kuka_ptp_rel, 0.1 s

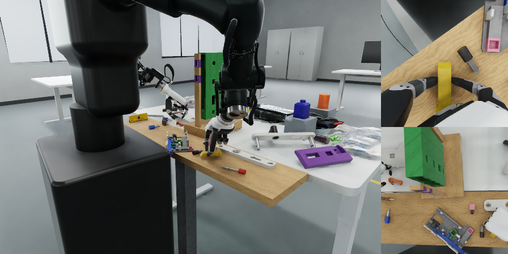R joints 38 -43 -2 83 -120 -12 15, 247 -187 20, -22 13 -97, 49 87 1, 17, tips -3 117 203, -4 155 208, -13 120 143, -34 125 145, -52 130 146. L joints -45 38 -4 -71 102 3 -1, 395 219 31, -13 -23 -97, 86 -50 0, 32, tips 11 109 207, 12 161 211, 20 120 144, 41 126 145, 59 131 145. Camera -231 -769 348, 55 78 -30, 81 -58 -1

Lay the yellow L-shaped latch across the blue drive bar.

R: GRIP(0.0)
L: PTP_REL {A1 0.03, A2 -0.09, A3 -0.04, A4 0.13, A5 0.03, A6 -0.02, A7 -0.03}
L: GRIP(37.8)
